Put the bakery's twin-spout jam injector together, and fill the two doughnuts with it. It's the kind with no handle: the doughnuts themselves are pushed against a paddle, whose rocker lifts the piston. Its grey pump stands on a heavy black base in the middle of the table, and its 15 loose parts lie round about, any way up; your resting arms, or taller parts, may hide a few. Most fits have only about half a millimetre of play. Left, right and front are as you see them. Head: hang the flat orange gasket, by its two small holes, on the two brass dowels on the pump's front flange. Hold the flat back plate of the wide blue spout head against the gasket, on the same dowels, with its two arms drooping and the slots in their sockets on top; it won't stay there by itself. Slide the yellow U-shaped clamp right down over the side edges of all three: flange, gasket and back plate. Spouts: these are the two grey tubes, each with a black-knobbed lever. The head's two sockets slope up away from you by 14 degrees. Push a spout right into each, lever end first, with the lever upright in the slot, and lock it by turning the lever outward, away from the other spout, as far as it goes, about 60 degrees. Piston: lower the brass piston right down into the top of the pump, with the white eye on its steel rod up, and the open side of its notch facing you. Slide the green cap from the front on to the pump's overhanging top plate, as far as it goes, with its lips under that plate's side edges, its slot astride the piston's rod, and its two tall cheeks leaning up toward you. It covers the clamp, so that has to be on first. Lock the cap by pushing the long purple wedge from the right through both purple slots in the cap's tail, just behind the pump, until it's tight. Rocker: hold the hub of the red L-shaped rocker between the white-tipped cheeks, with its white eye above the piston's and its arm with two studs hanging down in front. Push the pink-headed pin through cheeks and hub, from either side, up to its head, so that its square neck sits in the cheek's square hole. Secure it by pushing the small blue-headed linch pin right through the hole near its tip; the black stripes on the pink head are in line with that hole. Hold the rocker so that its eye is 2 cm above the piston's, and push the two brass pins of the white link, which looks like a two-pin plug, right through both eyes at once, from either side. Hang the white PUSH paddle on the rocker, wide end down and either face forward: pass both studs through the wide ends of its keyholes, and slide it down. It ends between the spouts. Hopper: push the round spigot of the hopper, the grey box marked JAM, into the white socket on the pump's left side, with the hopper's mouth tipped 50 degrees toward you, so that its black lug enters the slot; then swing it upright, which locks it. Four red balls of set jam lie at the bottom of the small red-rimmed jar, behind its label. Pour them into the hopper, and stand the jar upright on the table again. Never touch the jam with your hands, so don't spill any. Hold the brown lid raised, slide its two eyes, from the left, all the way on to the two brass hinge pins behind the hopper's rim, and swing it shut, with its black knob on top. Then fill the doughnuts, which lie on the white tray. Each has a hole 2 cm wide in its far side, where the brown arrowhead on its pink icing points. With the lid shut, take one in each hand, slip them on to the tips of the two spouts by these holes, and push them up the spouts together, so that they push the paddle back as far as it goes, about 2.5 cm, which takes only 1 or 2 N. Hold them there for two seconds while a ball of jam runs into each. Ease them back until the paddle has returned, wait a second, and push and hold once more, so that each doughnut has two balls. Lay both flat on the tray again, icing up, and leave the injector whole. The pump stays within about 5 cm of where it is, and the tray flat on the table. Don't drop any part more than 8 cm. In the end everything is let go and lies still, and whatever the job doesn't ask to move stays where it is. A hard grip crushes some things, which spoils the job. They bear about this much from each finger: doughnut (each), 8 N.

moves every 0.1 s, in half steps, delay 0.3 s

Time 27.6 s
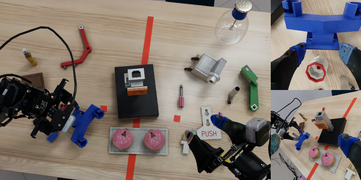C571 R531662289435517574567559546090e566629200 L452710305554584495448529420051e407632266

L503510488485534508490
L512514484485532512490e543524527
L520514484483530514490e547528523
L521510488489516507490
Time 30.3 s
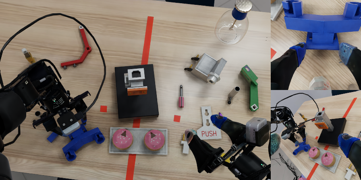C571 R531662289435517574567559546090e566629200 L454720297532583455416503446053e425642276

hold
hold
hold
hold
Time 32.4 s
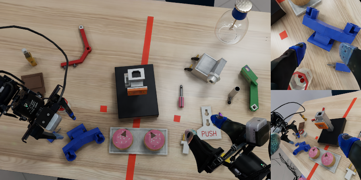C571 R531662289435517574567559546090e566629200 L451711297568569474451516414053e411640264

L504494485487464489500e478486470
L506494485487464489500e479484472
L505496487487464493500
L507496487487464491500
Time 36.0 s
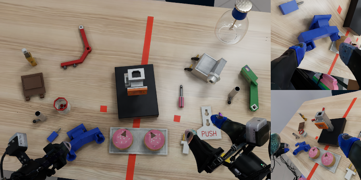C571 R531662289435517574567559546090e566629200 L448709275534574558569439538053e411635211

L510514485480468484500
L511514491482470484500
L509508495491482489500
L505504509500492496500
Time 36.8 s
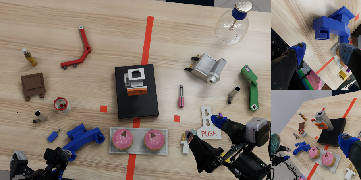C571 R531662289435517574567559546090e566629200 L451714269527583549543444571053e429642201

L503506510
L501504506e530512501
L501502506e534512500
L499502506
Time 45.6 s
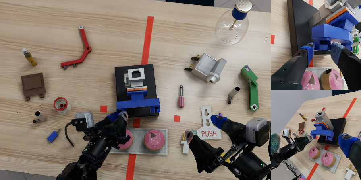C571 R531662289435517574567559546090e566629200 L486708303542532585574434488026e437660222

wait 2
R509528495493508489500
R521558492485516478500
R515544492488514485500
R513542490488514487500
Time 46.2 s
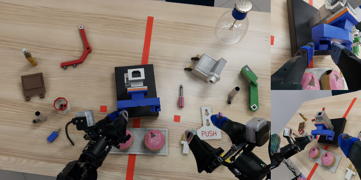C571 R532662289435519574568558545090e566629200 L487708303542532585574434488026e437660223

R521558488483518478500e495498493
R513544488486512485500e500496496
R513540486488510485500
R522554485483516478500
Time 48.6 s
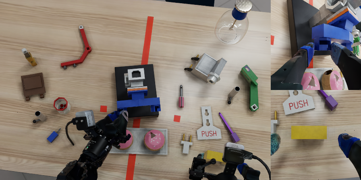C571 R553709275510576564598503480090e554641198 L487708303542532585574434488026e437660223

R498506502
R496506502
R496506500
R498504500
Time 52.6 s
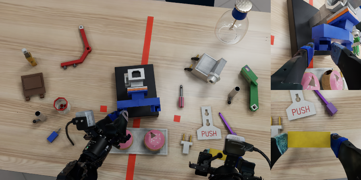C571 R552705280509578562598503481062e556642200 L487708303542532585574434488026e437660223

R454476536500492502490
R441464549504490504490e475536531
R463478532504494502490e474528515
R459480527502494504490
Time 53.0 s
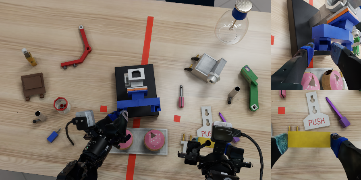C571 R544700287506577563599504487062e555646205 L487708303542532585574434488026e437660223

R454472534500492502490
R441460547504490504490
R463474530504494502490e472524521
R463476526502492502490e466524520
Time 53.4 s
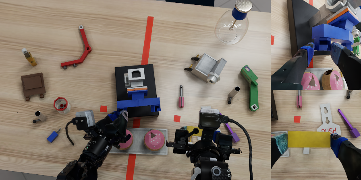C571 R536696293502577564599505491062e552651210 L487708303542532585574434488026e437660223

R453472530500492502490
R443458545504490502490
R461474527502494502490
R463476526502494502490
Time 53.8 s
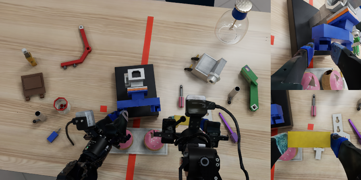C571 R528690299499577564600505496062e547656216 L487708303542532585574434488026e437660223

R451474530500492500490e456518541
R439464543504490500490e446520555
R461484525500494500490
R463486524500494498490
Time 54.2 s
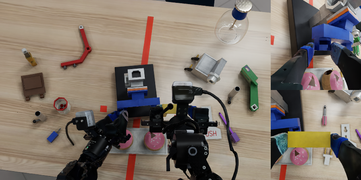C571 R520684305495576565600506500062e543659224 L487708303542532585574434488026e437660223

R451486530498492496490
R442478537500490500490
R461486525500494498490
R468500520498496496490
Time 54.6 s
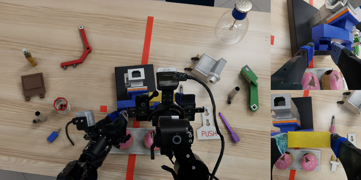C571 R511680311493575565600505505062e536661232 L487708303542532585574434488026e437660223

R468510516496496496490
R472510515498496496490
R477510513
R481506510498498496490e499494522
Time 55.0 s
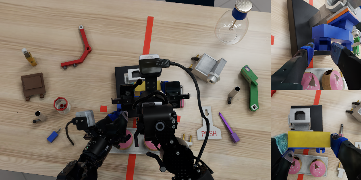C571 R503677316491576565600505509062e531661240 L487708303542532585574434488026e437660223

R487502508e504494520
R493506505
R496516500
R498520498
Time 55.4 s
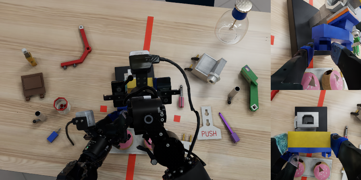C571 R499678319491577564599504510062e529661244 L487708303542532585574434488026e437660223

R498514498
R498512498
R498508500
R498508498
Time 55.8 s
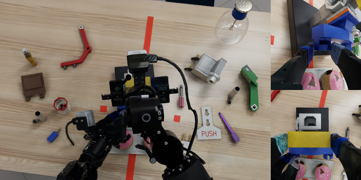C571 R498680319491577564599504510062e529661244 L487708303542532585574434488026e437660223

R498508498
R498506498
R498506498
R498504500
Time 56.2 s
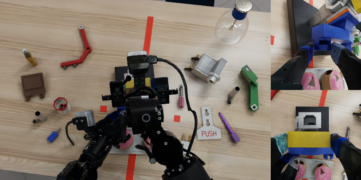C571 R498681319491577564599504510062e529661244 L487708303542532585574434488026e437660223

R498504500e508498503
hold
hold
hold
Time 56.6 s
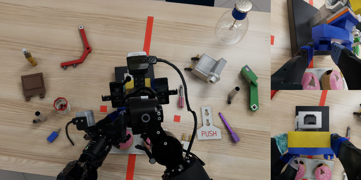C571 R498682319491577563599504510062e529661244 L487708303542532585574434488026e437660223

hold
R500502502502498500490
hold
R502506498
R500504498
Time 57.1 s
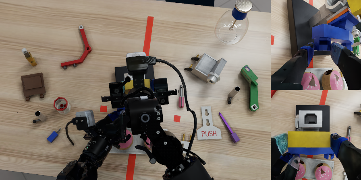C571 R498682319491577563599504510062e530661244 L487708303542532585574434488026e437660223

hold
hold
R500502496
hold
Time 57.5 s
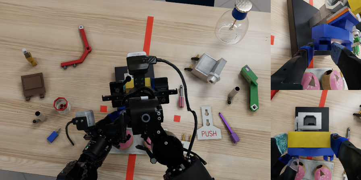C571 R498682319491576564599503511062e530661244 L487708303542532585574434488026e437660223

hold
hold
hold
R498500498
R496500498
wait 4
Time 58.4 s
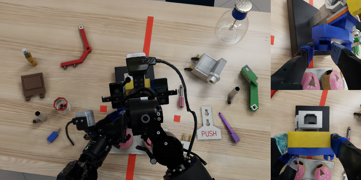C571 R498682319491577564599503511062e530661244 L487708303542532585574434488026e437660223

R498504502
R500508502500502502490
R502512500
R502512500
R502510502
R502512502
R500508500
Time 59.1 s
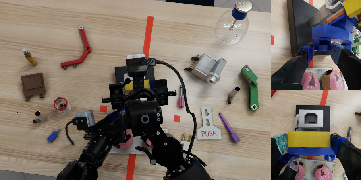C571 R498684319490576564599503511062e530661243 L487708303542532585574434488026e437660223

R500504500
R502504500
R502504502
R500504500
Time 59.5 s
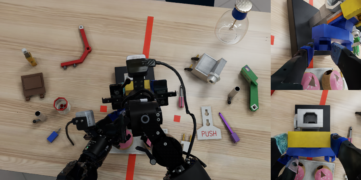C571 R498685319490576564599504511062e530661243 L487708303542532585574434488026e437660223

R502504500
R502504502
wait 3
R502502500
R502504500
hold
R502510500
R502516500
R502520500
R502524496
R501528494
R501532490
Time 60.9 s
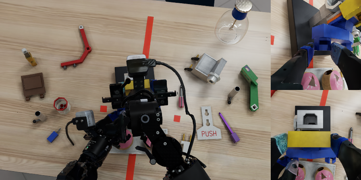C571 R498685320490575565599504510062e530661243 L487708303542532585574434488026e437660223

R501530488492498501490
R500528486492498501490
R500526484490498499490
R500528484490498499490
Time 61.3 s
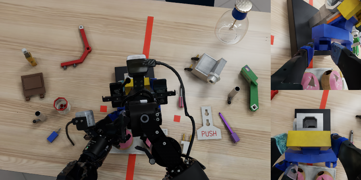C571 R498686321490573568599504510062e530661242 L487708303542532585574433489026e437660223

R500526484490498499490
R502526484490498499490
R502526486490498499490
R500526484490498499490
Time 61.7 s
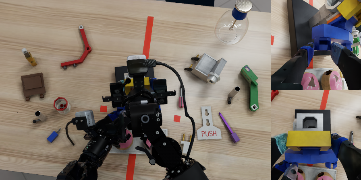C571 R498686321490573568599504510062e530661241 L487708303542532585574433489026e437660223

R500526484490498499490
R500526484490498499490
R500526484490498499490
R502526486490498499490
R502526486490500499490
R500526484490498499490
R500518486504498500490
R500512486518500502490
R502504486525500503490
R501498488527500503490
R501492490529500503490
R499486492530500503490
R499496494516500502490
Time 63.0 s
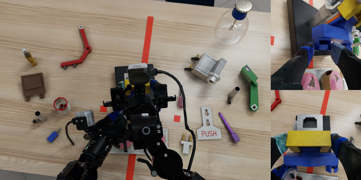C571 R498685321489560579599504511062e531662235 L487708303542532585574434488026e437660223

R500510496
R500510498e489500493
R500510498e487500491
R502516496
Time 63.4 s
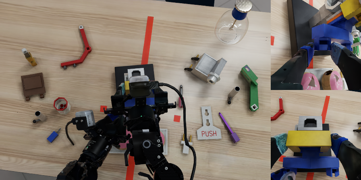C571 R498684319488547588599504511062e532662229 L486708303542532585574434488026e437660223

R502516496
R502512498
R502508498
R502506498
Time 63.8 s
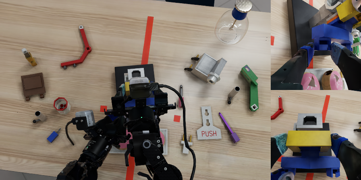C571 R498686319488546588599504512062e531662228 L486708303542532585574434488026e437660223

R502506498
R502506498
R502504498
R500504498
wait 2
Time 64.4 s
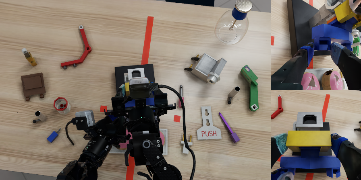C571 R498687319488546588599504512062e530662228 L486708303542532585574434488026e437660223

hold
R500508498
R500514498502500500490
R498516498
R498516500
R500516500502500502490
R500516500
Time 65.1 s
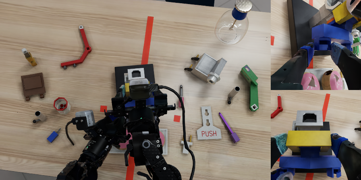C571 R498688319488546588599504511062e530662228 L487708303542532585574434488026e437660223

R502510500
R502504500
R502506500
R502506500
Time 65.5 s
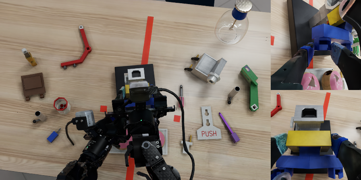C571 R498690319488545589599504512062e530662227 L487708303542532585574434488026e437660223

R502504500
R502506500
R502504500
R502506500
R502504500
R502504500
R502504500
R502506500
R502506500
R502502500502500500490
R502496502
R500496502502500500514
R500496502502500500513
R500494502502500500509
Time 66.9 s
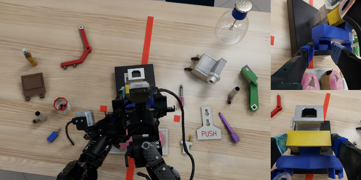C571 R498690319488544589599503512062e530662227 L487708303542532585574434488026e437660223

R498494502
R498494502
R498494502
R498494502
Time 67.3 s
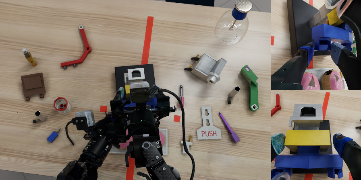C571 R498691319488544589599503511073e530662227 L487708303542532585574434488026e437660223

R500494502
R500496502
R498496502
R498496502
hold
hold
L500500500500500500527
L498500500500500500527
L498498500500500500519
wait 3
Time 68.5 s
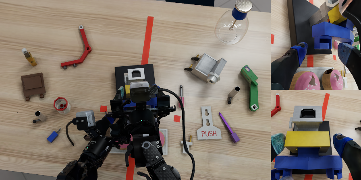C571 R498690319489544589599503511073e530662227 L487709303543533584574434489050e437660223

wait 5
L490492483
L480484462
R502504498 L457494457503500510500
R502504498 L437512457506500517500
L446520466504502518500
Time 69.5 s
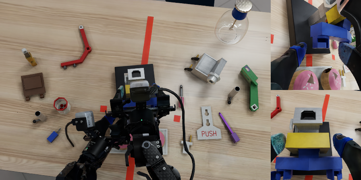C571 R498690319488543589599503512073e530662227 L486707302543532584574434488051e436659222

L447528474503502522500
L435528481505502526500
L430530484503502526500
R503490488 L430530484503502528500
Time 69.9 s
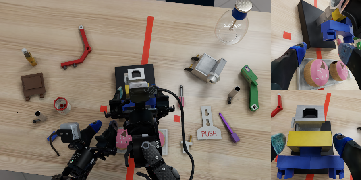C571 R498690319488544589599504512073e530662227 L476706296540531586579440485051e430655217

R503484473 L426526484505502528500
R503478470 L428526484505502528500
R506476467503494508500 L426526484503502528492
R514474466504492514500 L426524486503502528492
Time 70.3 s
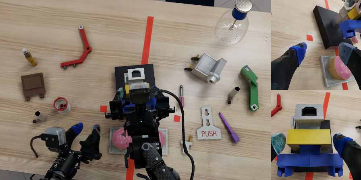C571 R498690317488544589599504511073e530662226 L463709295535531588587455482051e425652216

R516474466502490514500 L424524487505502528495
R525470473504490518500 L424520489505502528500
R533468476505488522500 L422520491503502528500
R540470479504488520500 L425516495503502528500
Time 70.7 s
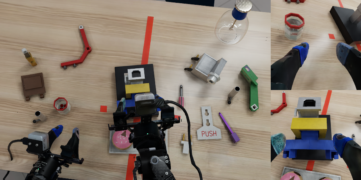C571 R500687310483544588598509515073e536660219 L448711294530532590594472479044e420649217

R542464479504486520500 L431514512503502528500
R545460475505484522500 L435512532505502528500
R540464479504488518500 L446506536507502523500
R539462475504488520500e537462472 L473508531504502514500
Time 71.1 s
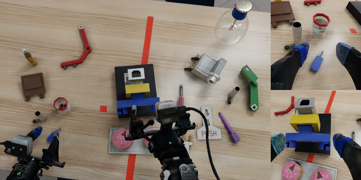C571 R507683305469540586594523523073e545655212 L433714294525533591597489478044e417648219

R541454471505484524500e541452469 L495516525
R540464477504488516500 L502516520
R538460478504488518500 L505512509
R535456472503488522500 L504512502
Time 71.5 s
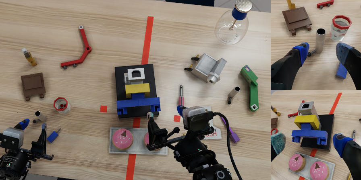C571 R515677299455533583587537533073e554647207 L425714300522531592597501477044e416649223

R539462475502488516500 L502512496
R520478486501492508500 L502512496
R517482490501496506517 L501512494
R517478488501494510517 L501512494
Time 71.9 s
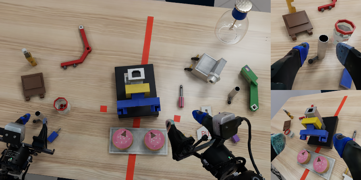C571 R523670294444525579578548540073e562638203 L425714303522530593597502477044e416650225

R519478490501494510510 L499512494
R517484490501496508500 L499510494
R513486492501496506500 L500508496
R511486495501496506500e519472508 L502506498
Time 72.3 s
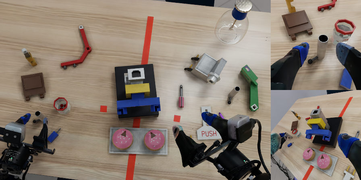C571 R527666292439521576573553544089e565632202 L425715303522531593597502477044e416650225

R509486495501496506500e521472510
R509490493
R509488493500498504500
R506490497
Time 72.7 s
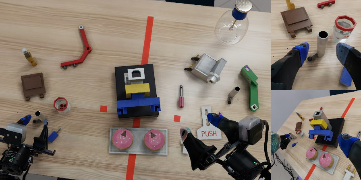C571 R530663290436518574569556546090e568628203 L425716303522532592597502476044e417651226

R502494500e511488509
R500496500e509490509
hold
hold
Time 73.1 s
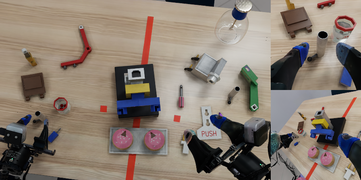C571 R531662289435517574567557547090e569626203 L425716303522532592597502476044e417651226

hold
L497498492500514500500
L496496482500528500500
L484492484502532504500
L481492490504532504500
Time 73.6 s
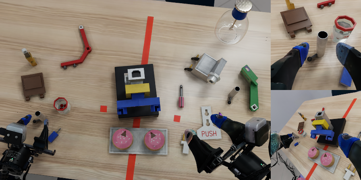C571 R531662289434517574567557547090e570624204 L426716302524532592597501474044e416650226

L480492498502532504500
L478492505502532504500
L483490512502528504500
L488494519502524504500
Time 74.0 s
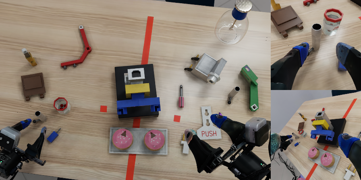C571 R531661289434517574567557547090e570624204 L425716299544532584588501453044e413649231

L498494520502512502500
L503498522
L508500515
L510502515
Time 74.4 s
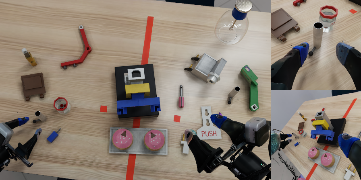C571 R531662289434517574567557547090e570624204 L423716300558534574578502437044e412649239

L507502509
L505502506
L504502504
L504500504
